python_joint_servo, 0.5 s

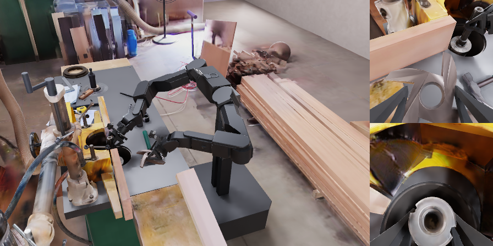R joints -70 11 88 -74 -77 -43 28, 743 25 87, 75 27 -60, 34 -94 1, 45. L joints 61 -74 -68 116 81 14 -36, 568 296 185, 70 -35 -62, -45 -90 0, 66. Torso joints 100. Base. Camera 830 1560 1249, -27 -78 -56, -94 33 0
right.servo_j([-1.223, 0.196, 1.527, -1.294, -1.350, -0.759, 0.495])
right.gripper.move(0.045)
left.servo_j([1.062, -1.294, -1.183, 2.018, 1.415, 0.239, -0.631])
left.gripper.move(0.066)
torso.move(0.100)
base.move(0.000, 0.000, 0.000)

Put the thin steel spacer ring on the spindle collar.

right.servo_j([-1.052, 0.208, 1.494, -1.266, -1.257, -0.720, 0.170])
right.gripper.move(0.042)
left.gripper.move(0.025)
